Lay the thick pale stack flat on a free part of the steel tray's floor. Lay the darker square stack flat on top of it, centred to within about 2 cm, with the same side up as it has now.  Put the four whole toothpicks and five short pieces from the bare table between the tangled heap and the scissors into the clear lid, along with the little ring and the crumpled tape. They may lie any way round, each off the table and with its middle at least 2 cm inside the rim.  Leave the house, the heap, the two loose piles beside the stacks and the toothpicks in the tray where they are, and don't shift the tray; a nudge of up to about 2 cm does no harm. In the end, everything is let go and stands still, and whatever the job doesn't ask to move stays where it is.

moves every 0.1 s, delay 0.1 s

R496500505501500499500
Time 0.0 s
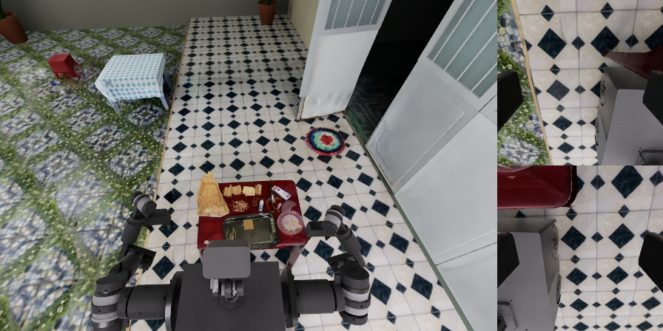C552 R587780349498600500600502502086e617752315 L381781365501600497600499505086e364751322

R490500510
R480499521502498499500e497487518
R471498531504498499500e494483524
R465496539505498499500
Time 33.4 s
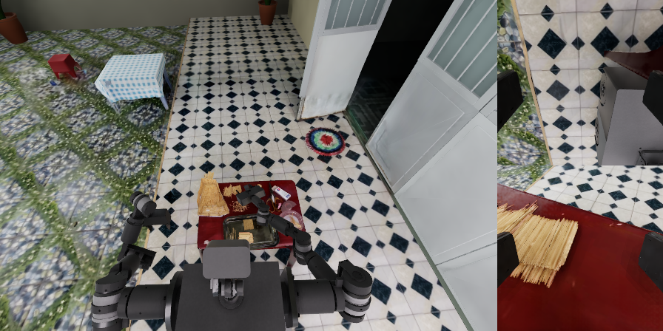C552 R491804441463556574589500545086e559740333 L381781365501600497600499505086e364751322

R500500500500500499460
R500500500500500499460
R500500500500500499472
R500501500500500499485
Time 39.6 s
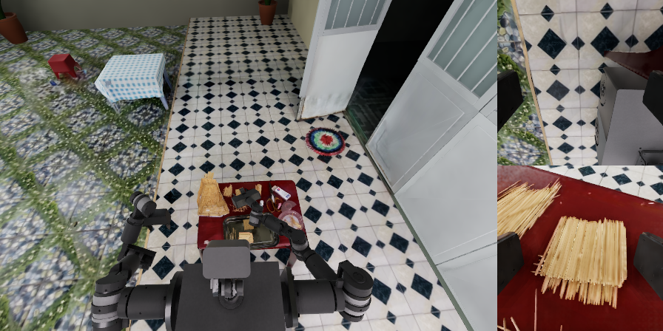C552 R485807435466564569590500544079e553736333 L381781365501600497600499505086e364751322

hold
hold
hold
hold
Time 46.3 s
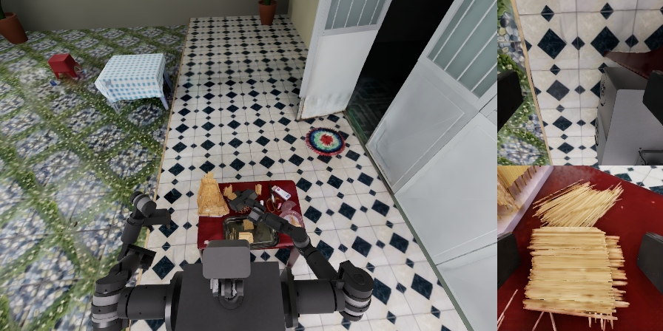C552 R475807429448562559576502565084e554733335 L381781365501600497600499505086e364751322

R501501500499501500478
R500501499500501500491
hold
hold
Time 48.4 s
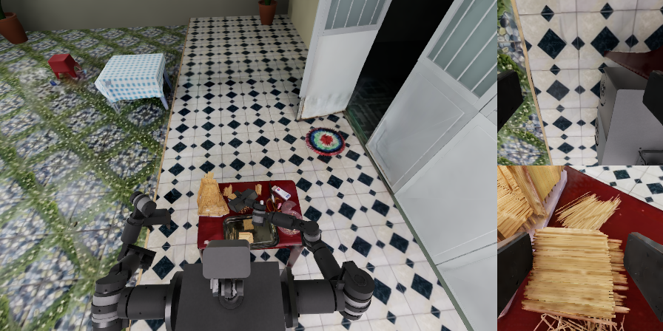C552 R477796421451565558577501564064e570732340 L381781365501600497600499505086e364751322

R517486443e540535481
R518493439
R517497438
R517504438
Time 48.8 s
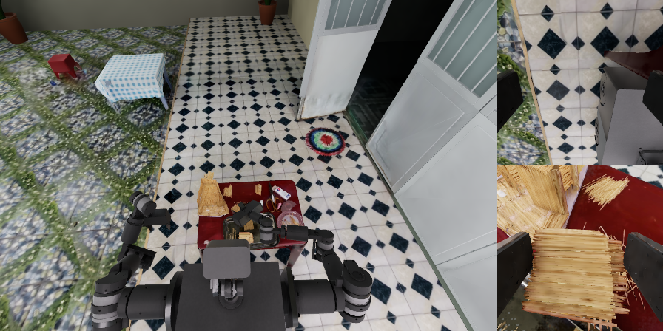C552 R483791397451565558577500564064e586744334 L381781365501600497600499505086e364751322

R516509438
R515517442e516530465
R514523446e514530462
R510524462
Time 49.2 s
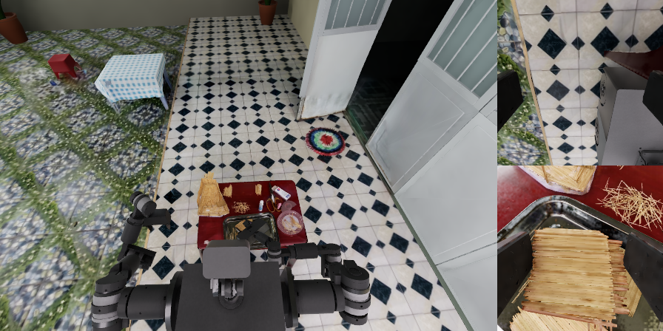C552 R490795372451565558577500564064e594754323 L381781365501600497600499505086e364751322

R506522476
R503516489
R501512496
R500506500
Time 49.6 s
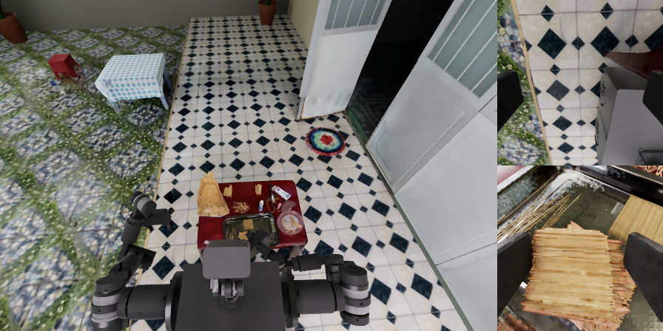C552 R492803363452565558577500564064e597760315 L381781365501600497600499505086e364751322

R500502499
hold
hold
hold
R500500500500500500510
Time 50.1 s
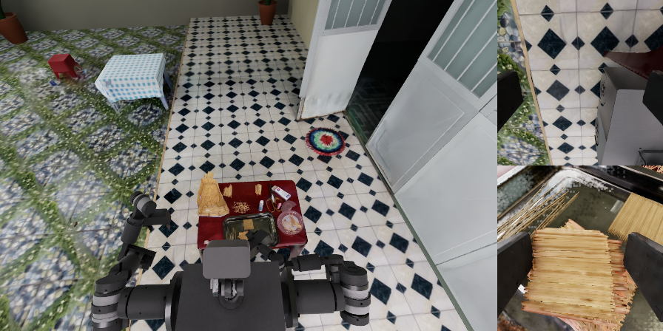C552 R493804363452565558577500564064e597760314 L381781365501600497600499505086e364751322

R500500500500500500510
hold
hold
hold
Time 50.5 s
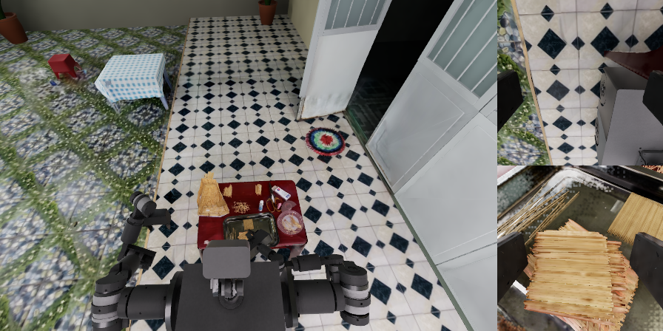C552 R493804363452565558577500564073e597760315 L381781365501600497600499505086e364751322

hold
R500494500
R500487500
R486481498499496499500
R472476497498491498500
R455479495497486498500
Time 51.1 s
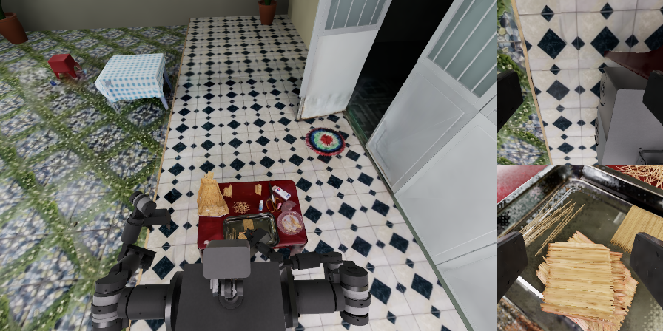C552 R489799362450567556574499567073e594758318 L381781365501600497600499505086e364751322

R443485494496483497500e459481528
R438491493496482496500e453479525
R437495492496482496500
R438502491497482496500
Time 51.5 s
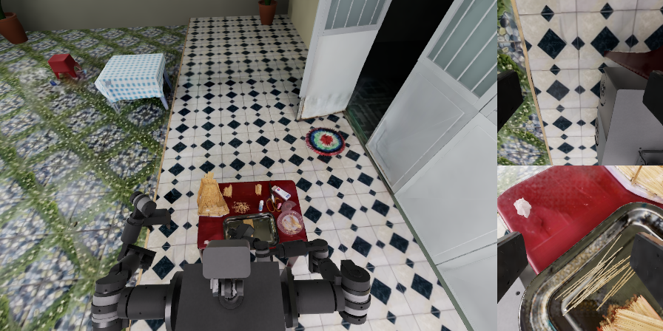C552 R466794359442572538555500583073e577749329 L381781365501600497600499505086e364751322

R439506491498483496500
R449511493498486496500
R459514494498488497500
R476514496499493498500
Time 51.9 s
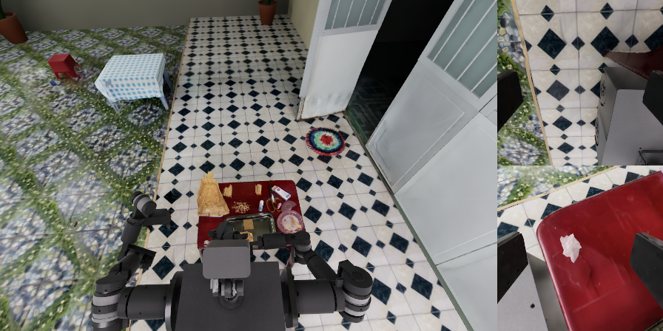C552 R443798356440577522534500594073e558739333 L381781365501600497600499505086e364751322

R488511497499497499500
R496509499
R498506499
R499503499e500494504
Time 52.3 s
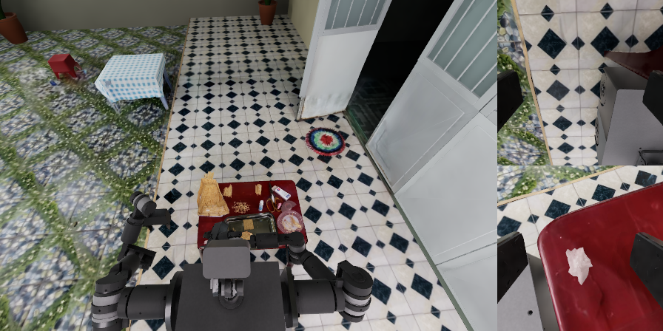C552 R438802356441578519530500595073e551737331 L381781365501600497600499505086e364751322

Re501493505
hold
hold
hold
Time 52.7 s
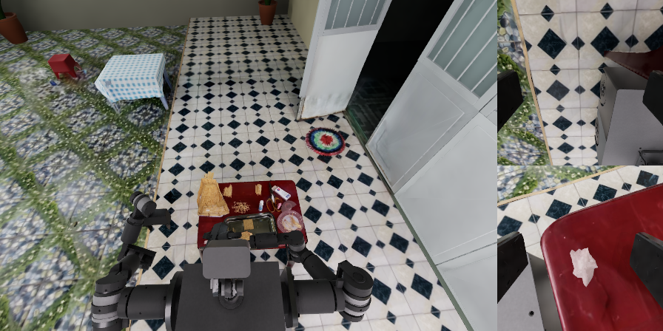C552 R438803355440578518529500596073e551735332 L381781365501600497600499505086e364751322

R501502502500500501474
R502503504500500501474
R501507503500500500490
R500509501
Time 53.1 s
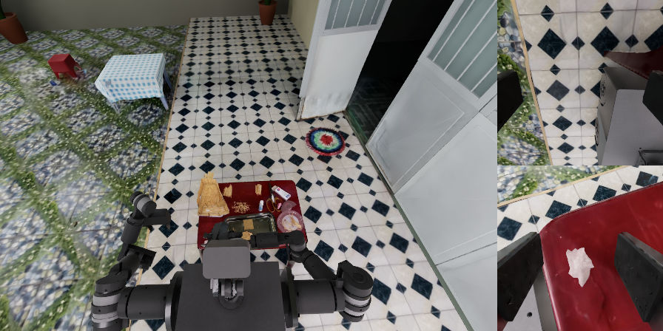C552 R439804357440578519530500595049e551736332 L381781365501600497600499505086e364751322

R500508499
R500505499e499496503
R500504500e499494504
R500503501
